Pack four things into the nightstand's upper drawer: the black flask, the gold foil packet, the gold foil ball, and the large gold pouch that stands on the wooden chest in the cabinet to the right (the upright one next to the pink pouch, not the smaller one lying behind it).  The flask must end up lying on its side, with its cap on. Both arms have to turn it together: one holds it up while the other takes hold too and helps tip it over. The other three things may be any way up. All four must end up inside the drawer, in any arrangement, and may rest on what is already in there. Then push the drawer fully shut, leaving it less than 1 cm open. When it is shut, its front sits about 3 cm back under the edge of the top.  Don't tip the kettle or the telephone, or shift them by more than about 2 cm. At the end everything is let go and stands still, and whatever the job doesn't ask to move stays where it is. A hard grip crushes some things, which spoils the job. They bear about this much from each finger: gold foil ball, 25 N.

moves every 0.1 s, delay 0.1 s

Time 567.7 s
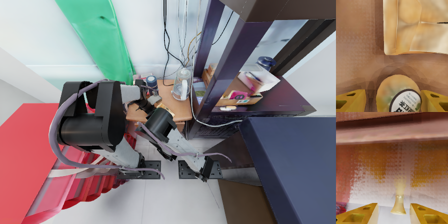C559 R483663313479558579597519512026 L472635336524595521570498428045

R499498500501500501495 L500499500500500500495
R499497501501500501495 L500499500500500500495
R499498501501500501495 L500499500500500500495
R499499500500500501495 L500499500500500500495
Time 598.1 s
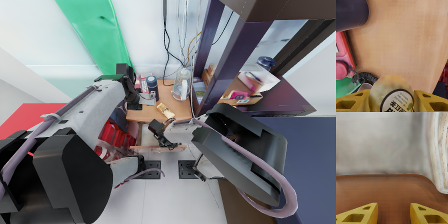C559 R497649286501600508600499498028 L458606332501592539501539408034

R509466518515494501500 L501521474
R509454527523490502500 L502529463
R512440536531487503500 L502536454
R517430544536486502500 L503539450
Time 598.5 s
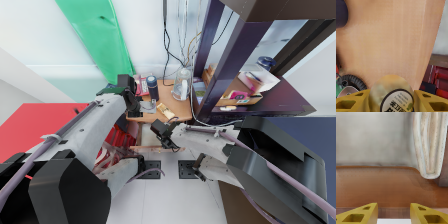C559 R501641284498599513600501503028 L458614323501592539501539408034

R528424547536488500500 L503541450
R536421547534489498500 L503542450
R542415546531491497500 L502541461
R544407546530492498500 L501541472
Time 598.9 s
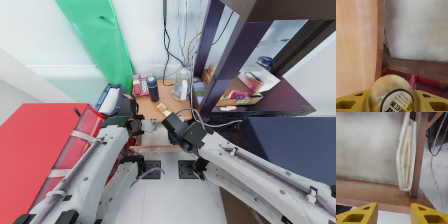C559 R510623292491593535599505513028 L459627305501592540501540408034

R548406539527497497500 L501540490
R551411529524500495500 L501540499
R555417519521508493500 L501539505
R559421512520516492500 L501541504495500500500
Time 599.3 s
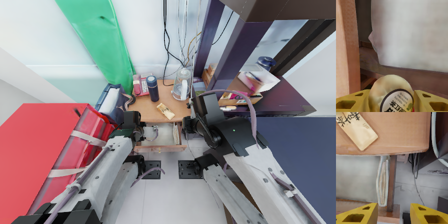C559 R525600300491585552600506507028 L459639305500590544501544410034

R564425506519519492500 L501538503495499500500
R570428502518521491500 L501536502495499500500
R576435499516514491500 L501534501495499500500
R578441498514506490500 L501533502495500500500
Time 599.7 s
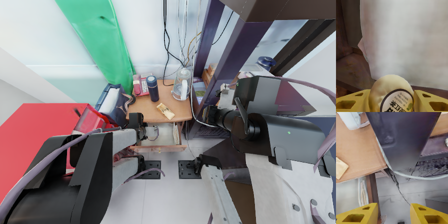C559 R546583301508578561598507479028 L459650309500590543502543410034

R575450502512492489500 L502532501496500500500
R569455508511480487500 L502530501496500500500
R556459519512471485500 L502525501496500500500
R547462527512467483500 L502521502497500501500
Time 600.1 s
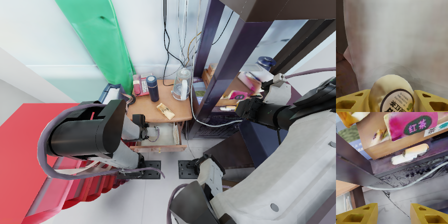C559 R571573301507575566595514474028 L459659311501591541502541409034

R532467536511464483500 L502513506
R524469541511464482500 L501509507
R517474539510467483500 L500505505
R512478537509469483500 L500503504
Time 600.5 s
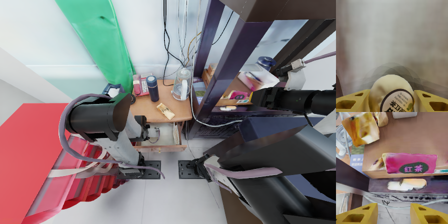C559 R581569313483569570598517507028 L459664311501592540502540408034

R511480527508476484500 L500502504
R511481520508482484500 L500502504
R510483510507489485500 L500502504
R509485504506493485500 L501501503
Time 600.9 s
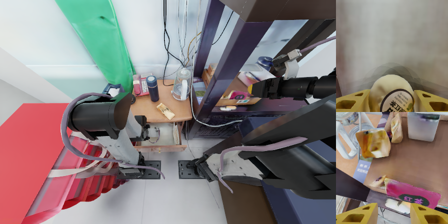C559 R582568322468566568594515530028 L459664312500592540502540408034

R509486501504496487500 L501500502
R509487500504497488500
R509487500503498488500
R509488500503498488500
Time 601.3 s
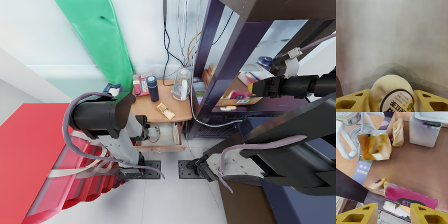C559 R582567322467565568593511534028 L459664312500592540502540408034

R508491499502499490500
R506496498501500493500
R505498498500501495500
R503498498
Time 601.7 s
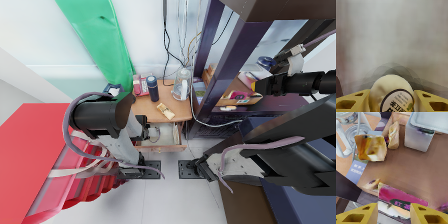C559 R584565323471566569593504536028 L459664312500592540502540408034

R501497498
R500497498
R499496499
R499496499
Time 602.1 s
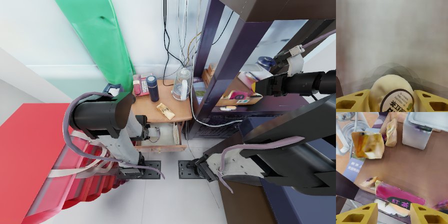C559 R585565323472567569593502535028 L459664312500592540502540408034

R499497499
hold
hold
hold
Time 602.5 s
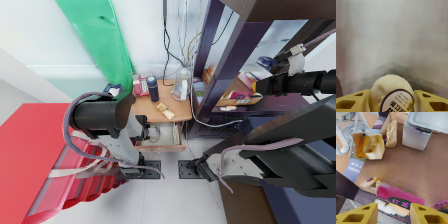C559 R584564322473567569593501535028 L459664312500592540502540408034

hold
R499500501500500501535 L500500500500500499514
R499500501500500501535 L500500500500500499513
R499500501500500501517 L500498499500500499507
L500495498
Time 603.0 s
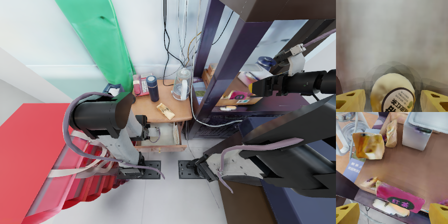C559 R584564322473567569593501535062 L459664312500592540502540408047

L500488495
L500480495
L500469492
L500465484
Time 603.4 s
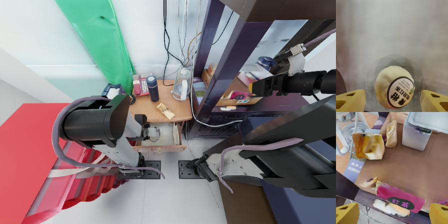C559 R584564322473567569594502535063 L459661311500592538502538408047

L501458480
L500454479
L500450481504500500500
L500448486505499500500
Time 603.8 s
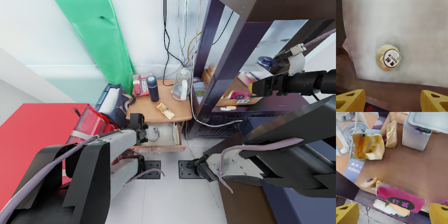C559 R584564322473567569594502535063 L460647302500594535502535406047

L503447501506493498500
L505449512507487497500
R499502502501498500500 L508458521505477495500
R498504504501497500500 L510465526504469493500
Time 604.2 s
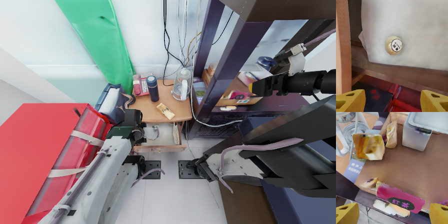C559 R584564322473567569594502535063 L462632300500593537508537407047

R494509510502493500500 L511469531503461491500
R491514516503489500500 L510472532501457490500
R486520520504486500500 L510472534502454490500
R486526522504485501500 L511471536503454490500
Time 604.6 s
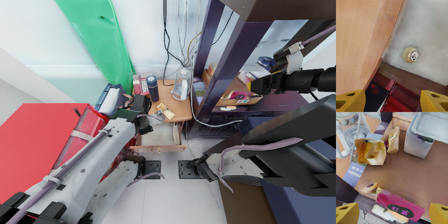C559 R583563325470564571592498540063 L467622310495593536539534415047

R484529522503484502500 L512474534503454490500
R484528521502484502500 L512476532504454490500
R483526520502483501500 L514482528504454490500
R483524519501482500500 L515487524504454490500
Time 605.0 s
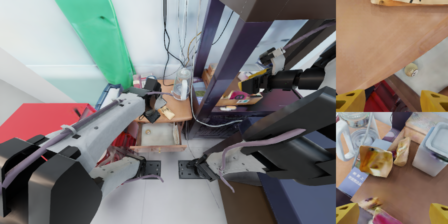C559 R578568332460561568585495553063 L473615320489594531574529439047

R483520519501481498500 L516494519503454490500
R484516519501481496500 L517498516503454490500
R484511519502481494500 L518500514503454490500
R484510519502481494500 L518501514504455490500
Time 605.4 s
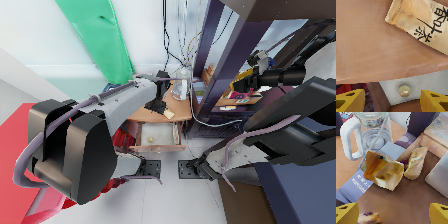C559 R573572338449561561574494567063 L480614326485596525595521475047

R486512518501482494500 L518502514504455491500
R487514517501482494500 L519502513503455491500
R491514513500485494500 L520503513503455491500
R494514510500488495500 L521503513503456490500
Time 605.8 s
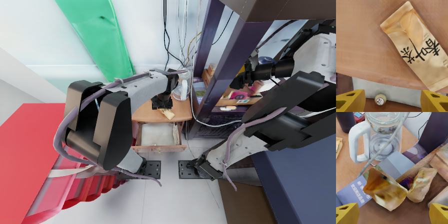C559 R568573344442562553561489579063 L488615330484597519598513517047

R497513505499492496500 L519503511503460490500
R499512502498495497500 L517503509502464491500
R500512501498497498500 L513502506501472493500
R500512501497498499500 L510501504501478495500
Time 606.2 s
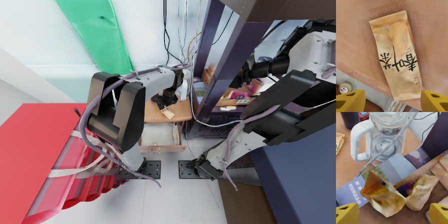C559 R567573345441563550555486582063 L494617334486598515585504552047

R499512501497498500500 L505500502500486497500
R499512501497498500500 L502499501500492499500
R499511501497498500500 L500499500500496500500
R500509500 L500500500
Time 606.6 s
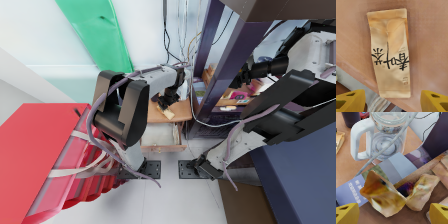C559 R567574346441564549554486583063 L496617335487598514577501564047

R500505500
R500502499
hold
hold
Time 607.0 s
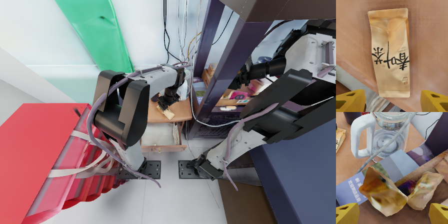C559 R567576346440565548553487584063 L496617335487598514576501565047

hold
R497502500500499500500 L499501501500500501521
R495503501499498499500 L498502500500500500521
R490507501498496498500 L497509500499499499511
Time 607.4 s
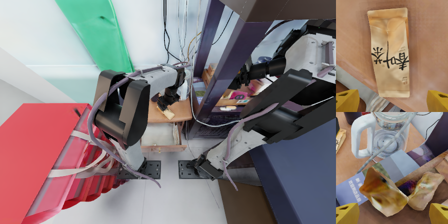C559 R567576346440565547553487584063 L496617335487598513576501565062

R487510502497494497500 L495516499497498498500
R486513502496494497500 L493527497496497497500
R488514502496494496500 L491536493493497497500
R491514501496496497500 L489538491493497498500
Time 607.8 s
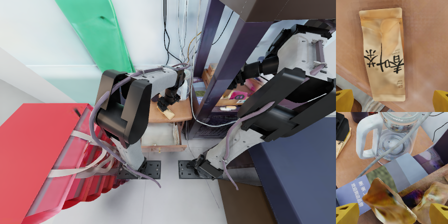C559 R562578347439567542547488588063 L497621336489598514575499566068

R493513501497498497500 L490536493494498499500
R494512502497499497500 L492530493496499499500
R494509502497500497500 L492527493496499499500
R494506501498500497500 L491520493496499500500
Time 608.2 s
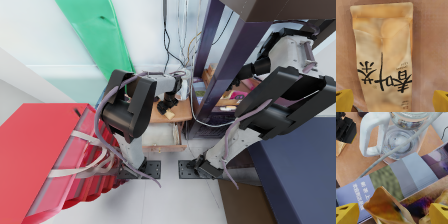C559 R559582347440570537542489590063 L496630336490599511574500567068

R495506501498501497500 L491516493496499500500
R497503500498502498500 L492512494497500500500
R497500499 L493510493
R498497499 L493509493497500500500
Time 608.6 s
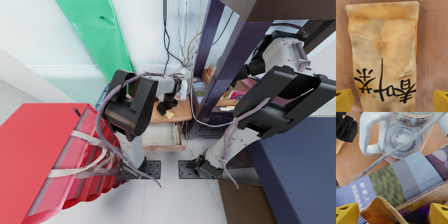C559 R557585348441573535541490591063 L496632336490599510574500568068

R499496498 L493509493497500500500
R499495498 L493509493497500500500
R499495498 L493509493497500500500
R499494498 L495507494
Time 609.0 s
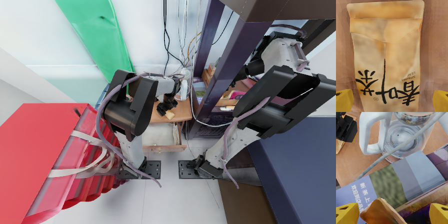C559 R557586348441573534542492591063 L495633335490599509573501568068

R499493498 L497504497
R499492499 L499502499
R499494499
R500497500
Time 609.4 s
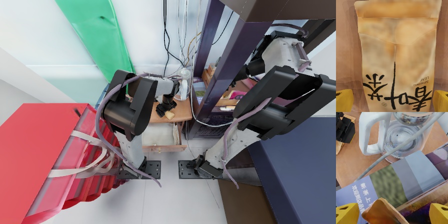C559 R557585348442573535543491590063 L494634334490599508573502568068

hold
hold
hold
R500502501500499499460 L500500500500500500478
R500503502500499499460 L501500501500500500478
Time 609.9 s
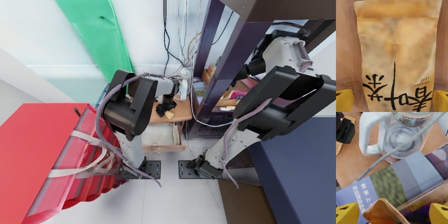C559 R557584348442573536543491590053 L494635334490599508574502568063

R500503502500500500465 L501500501500500500489
R501503502500500500483
R501503501500500500492 L501499501
R501504500 L501499501
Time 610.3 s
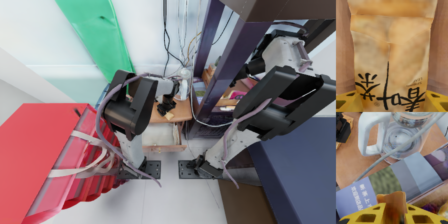C559 R557584348442573536543490590012 L494635334490599507574502568047

R500504500 L501499501
R500504500 L501499501
R500503500 L501499501
R500503500 L501498501
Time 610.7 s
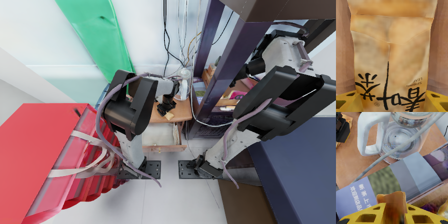C559 R557584348442573536543489590012 L494635334490599507574502568047

R501503500 L501499501
R500503500 L501499502
R500503500 L501499501
R500503500 L501498501
R500503500 L501498502
R501503500 L501498502
R501503500 L501498502
R501503500 L501498502
R501503500 L501499501
R501503500
R501502500
R501502500
R501500500499501500507 L500499500500500500495
R502498500499502501500 L500499500500500500495
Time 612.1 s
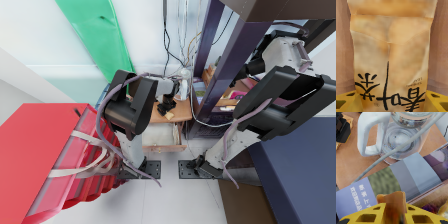C559 R557584348442573537543489590012 L494635335490599508574502568046

R505493499500506502500 L500492500500500500494
R508487498501509503500 L500486499500500500495
R513482496502514505500 L500476497501503500495
R518477494503518507500 L500467495502507500507
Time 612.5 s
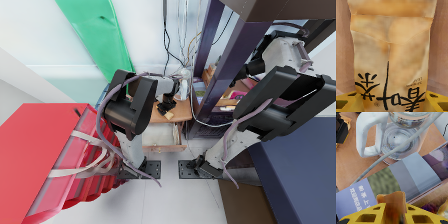C559 R557584349442572538546490588012 L494633334490599506574504568044

R524473491504522508500 L498463491504518500500
R525470489505524509500 L497460489506529499500
R523464489507526510500 L494466482506540501500
R521459490508527512500 L490475471503548504500
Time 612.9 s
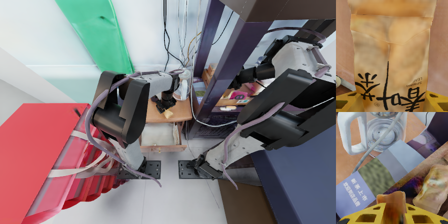C559 R566583347449570550564492577012 L493624332492599510584501555044

R519455490508529514500 L489487466501553506500
R519453490508530516500 L489492467501555506500
R518454486507531517500 L489501469501556505500
R517455481506531516500 L490507470501556505500
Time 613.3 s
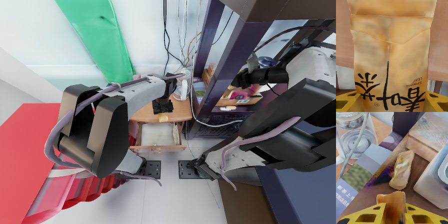C559 R574575345462562569584492554012 L489619323495599515600504509044

R514459469504528514500 L489512470501557505500
R512463459502526510500 L489514469501557505500
R512467451501525505500 L488515470502557505500
R511471447500524502500 L488515470502556504500
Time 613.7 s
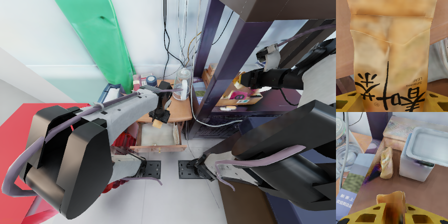C559 R580567336478558579596500527012 L486622315500598518589508455044

R507477448498525501500 L489515470501556504500
R505481450497527500500 L489515470501557504500
R502487453495530501500 L491516471502557504500
R502490454494532501500 L492517471502557503500
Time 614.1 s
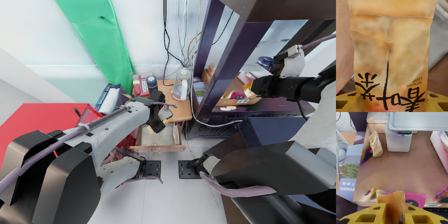C559 R581563320498562579600502501012 L481627307506598517553511416044

R501494455493534502500 L495521475502550502500
R501495455493535502500 L497526480502543501500
R492499461494530502500 L501533487501529500500
R482503467496523501500 L504539491499518500500
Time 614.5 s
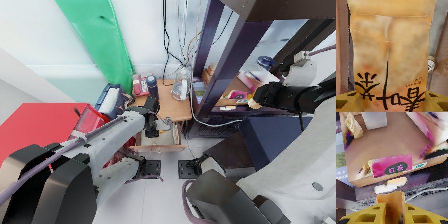C559 R580563307520569569596501471012 L479633302511598516510515402044

R464509479498511500500 L505544492497510500500
R450513488500502499500 L504546490495505500500
R444514493502497500500 L504542489495503499500
R446513494503496500500 L505539488495502499500
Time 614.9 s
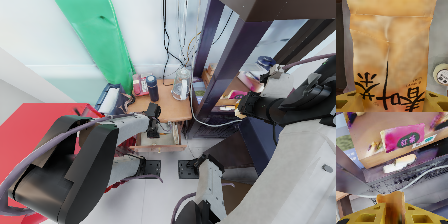C559 R566570301523573564594499466012 L480646305512598517500517401044

R461507495503499500500 L505537488496502499500
R476503496503503500500 L505536488496502499500
R494497497503507500500 L504534487495501499500
R502493497504507500500 L504531487495500499500
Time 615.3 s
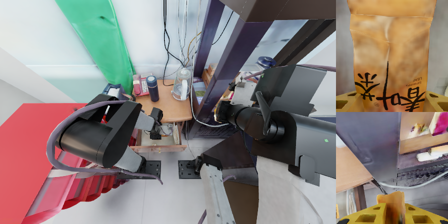C559 R550575301516574566597499477012 L482658306512598517498517401044

R505490497505506500500 L503527487496500499500
R502490498505504500500 L503523487496500499500
R502489498505503500500 L502517486496499499500
R501489498505503499500 L502512486496499499500
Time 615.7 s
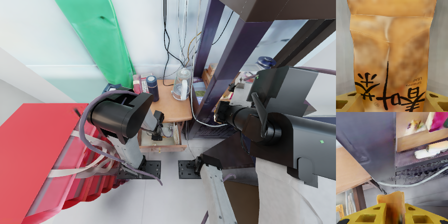C559 R551576300519574565596499472012 L483666307512598515497516401044

R500490499504501499500 L502506488497499499500
R500492500503501500500 L501503489
R500494500 L501502490
R500494500 L501502490
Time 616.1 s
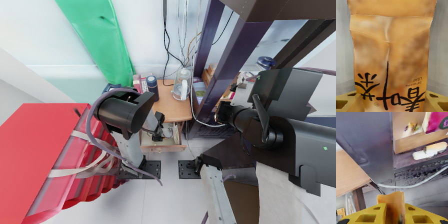C559 R551575300521572566596500471012 L483668306512598514497515401044

R500494501 L501502490
R500494501 L500502490
R499496501 L500501493
L501500497
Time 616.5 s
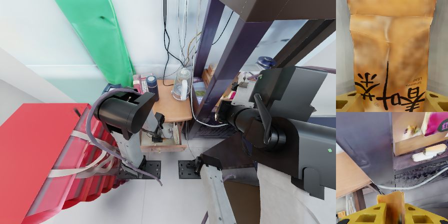C559 R551573300521571567596500470012 L483668304512598513498513401044

hold
hold
hold
hold
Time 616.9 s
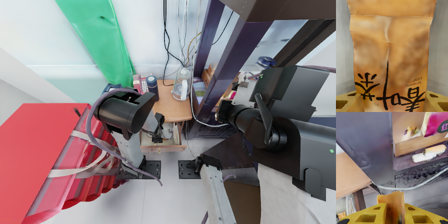C559 R551573300521571567596500470012 L483668303513598512498513401044

hold
L500499500500500500519
L500499500500500500519
L500499500500500500511
L500498500
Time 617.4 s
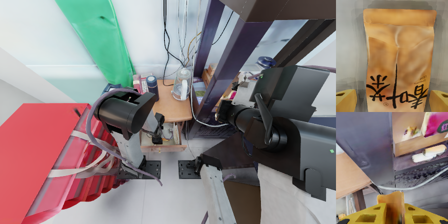C559 R551573300521571567596500470012 L483668303513598512498513401063

L499494499
L498489499
L498479500
L498471502503500499500
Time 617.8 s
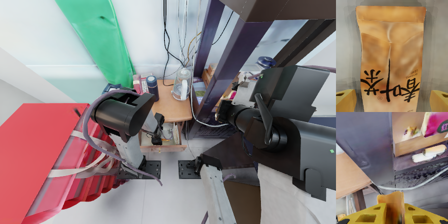C559 R551573300521571567596500470012 L482667302512599510498510401063

R493507502499497500500 L496462501503501499500
R485513504499494500500 L495457501503501499500
R468529507496487500500 L494450502504501499500
R457546507493484500500 L494444505505501498500
